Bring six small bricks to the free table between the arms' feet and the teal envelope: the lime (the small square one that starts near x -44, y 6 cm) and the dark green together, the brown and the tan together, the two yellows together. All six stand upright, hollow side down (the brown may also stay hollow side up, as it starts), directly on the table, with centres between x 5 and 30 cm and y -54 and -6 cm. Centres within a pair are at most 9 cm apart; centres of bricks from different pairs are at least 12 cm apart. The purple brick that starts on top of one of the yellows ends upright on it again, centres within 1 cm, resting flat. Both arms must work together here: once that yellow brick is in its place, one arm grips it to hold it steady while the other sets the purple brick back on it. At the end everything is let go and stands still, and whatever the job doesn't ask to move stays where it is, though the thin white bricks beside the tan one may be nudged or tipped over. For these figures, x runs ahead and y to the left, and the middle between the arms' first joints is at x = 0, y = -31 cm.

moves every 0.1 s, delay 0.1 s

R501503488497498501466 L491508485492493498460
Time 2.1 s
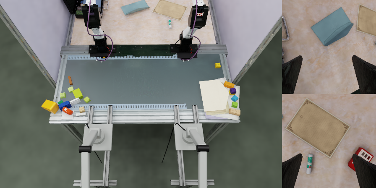C563 R568763595489565575599498516090 L445757591541557571590462479089

R502507476494496502466 L481515470484485497460
R511512468492499504475 L468523456477476494461
R519515464492502504500 L457527448474469492489
R530517461493507505500 L447530442473461490493
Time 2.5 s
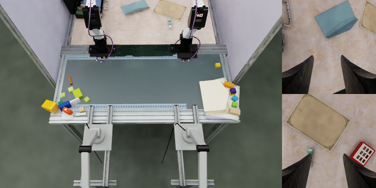C563 R571766590489569571599501515056 L440760585533565568591459496045

R535521459492510505500 L443532438472455489500
R540523456492514505500 L444532436472451488500
R540524454493516505500 L447531434474449488500
R539524453494518505500 L453530434476448488500
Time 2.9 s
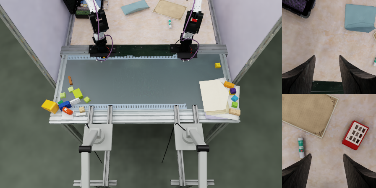C563 R585772579498574567600505497056 L422767570509579561577456545041

R538524452494519504500 L457530434477448489500
R536523452495520503500 L462527434479447490500
R535524452496521503500 L465525434480447490500
R538521453499522500500 L467525433480446489500
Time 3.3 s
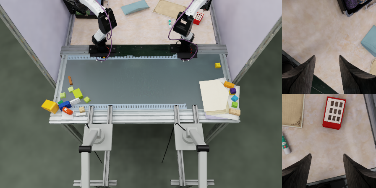C563 R600780566514579560595508469056 L407774555488590542537464586041

R542518455501523496500 L469526433481446489500
R541516453500523494500 L467524433483446492500
R540516452500523493500 L464521432485445495500
R538514448499523492500 L467518428486445497500
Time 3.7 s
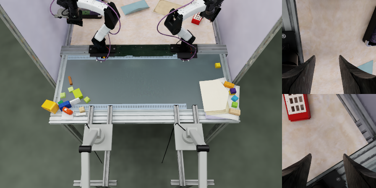C563 R615787550533580550579505439056 L394781538479596518482478596041

R537514445499523491500 L469517425487444498500
R535514441498521490500 L474516420488443500500
R534516439497520490500 L476515416488443501500
R531514436496519489500 L479514410488443503500
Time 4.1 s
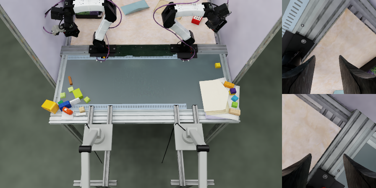C563 R627794531550580533555500416056 L383786517480598494431490572041

R529511435495517488500 L480512406487443505500
R526508432493515486500 L482509401487446507500
R525505430491514485500 L482506398486448509500
R520505431491511486500 L484506397486452510500
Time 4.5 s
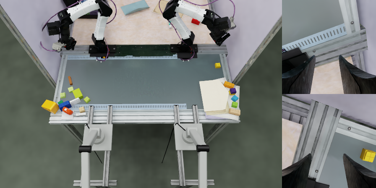C563 R634800508561578513530492405056 L376792490488596475403494524041

R516505433491510487500 L485505396485454511500
R511507441493508489500 L488505402486460510500
R507508450494506491500 L492507409487465509500
R505511465497503495500 L496510428490474505500
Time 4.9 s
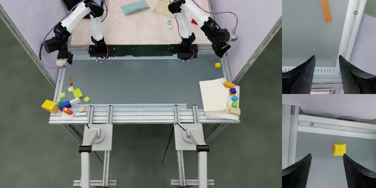C563 R636805487567574496511485402056 L372799462498593464402491481041

R503513475499502498500 L499512445493480502500
R502519487503501502500 L500521471500489499500
R500524494506501505500 L501530490506495496500
R501518498505500504500 L501522497505498497500
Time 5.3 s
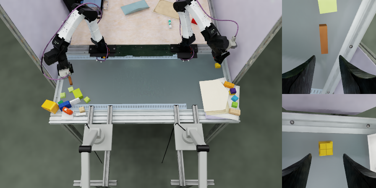C563 R636811479565575492505486401056 L372807448505593464407491465041

R501510499503500502500 L501512498503498499500
R502501499 L500501497
R502498498 L501498497
R502499498 L502498498
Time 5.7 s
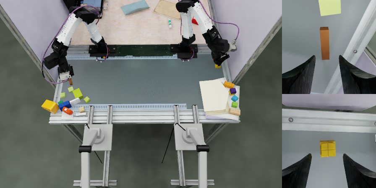C563 R636815479562578495505490401056 L371812448507594467407495464041

R502499499 L502498498
R502499499 L502498498
L501498499
hold
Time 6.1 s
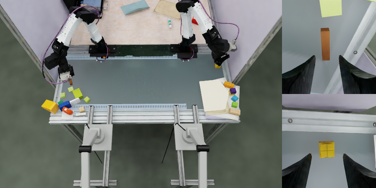C563 R636814479563578495505489401056 L372812448507594467407494463041

hold
hold
hold
hold
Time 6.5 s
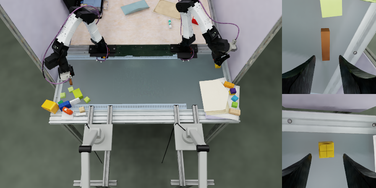C563 R636814479563577494505489401056 L372812448507594467407494463041

R502503499502500499500 L500502498500502499500
R504507497503501499500 L500506497500503498500
R504513498505501501500 L501512497502503497500
R504518500506501502500 L501518497503503496500
R503518502506501503500 L501522497504503495500
R502517502506500503500 L501523498504503495500
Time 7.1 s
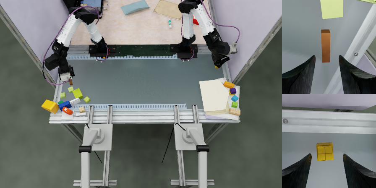C563 R637818478561579496504493400056 L372814447508595469408496462041

R501513503505500502500 L500518498503503496500
R501511503504500502500 L500515498502503497500
R502506503 L500511498501503497500
R502503503 L500508499501503498500
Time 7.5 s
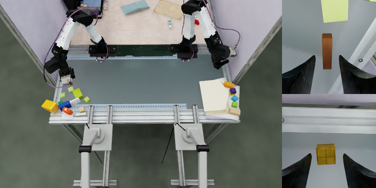C563 R636823478558582500504497400056 L372818447511595472407499462041

R501501503 L501507499501503498500
R501501503 L501506499501503498500
R501501503 L501506499501503498500
R501501504 L501506500501503498500
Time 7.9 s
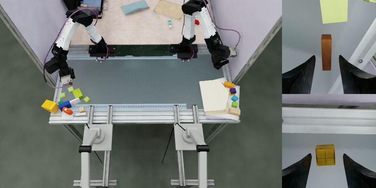C563 R636823478558581499504497400056 L372819447511595472407499462041

R501501503 L501505500501503498500
R500501503 L501503500
hold
hold
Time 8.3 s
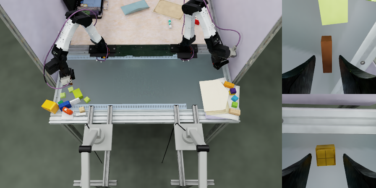C563 R636823478558582500503498400056 L372820447511595472406501465041

hold
hold
hold
R500499500500500500463 L500500500500499500466
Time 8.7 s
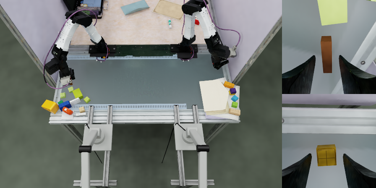C563 R636823478558581500503498400056 L372820447511595472406501465041

R500500500500500500463 L500500500500499500466
R500500500500500500473 L500500500500499500476
R500500500500500500488 L500500500500499500492
R500500500500500500488 L500500500500499500492
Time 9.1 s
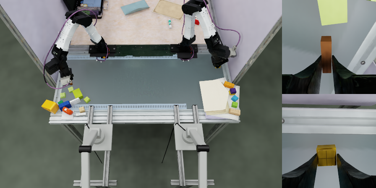C563 R636823478558581500503498400032 L372820447511595472406501465016

R500500500500500500488 L500500500500499500492
R498490500497500497490 L500486500496499503490
R497480500493501493490 L500472500493499505490
R494469501489501490490 L503460507491502506490
R494460501485501487490 L506451515491504506490
R494465507489500490490 L512458535496512500490
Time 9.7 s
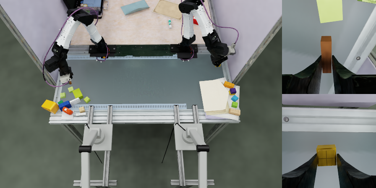C563 R636819479563578495503492400032 L372814447507594467406495465016

R491476515494499495490 L516471552502520494490
R492486528500495501490 L521486573507532487490
R494489538503491504490 L524493587510541483490
R495492551504486507490 L525494593510548484490
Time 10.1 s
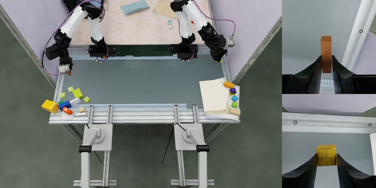C563 R635810483569571491505483402032 L375804461503593465402496482016

R493492557505483508490 L524493594510553485490
R491491562504480509490 L524496590510556488490
R489488562503478508490 L524499585510557489490
R486486562502476507490 L525502578510558490490
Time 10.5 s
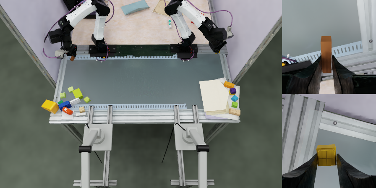C563 R633810503564576512529491405032 L381801488497595470406507533016

R483485561501475507490 L525502573509558491490
R479482562502472505490 L525503567509559492490
R476480564504470504490 L525504562509558493490
R471479561504469502490 L525504557509558494490
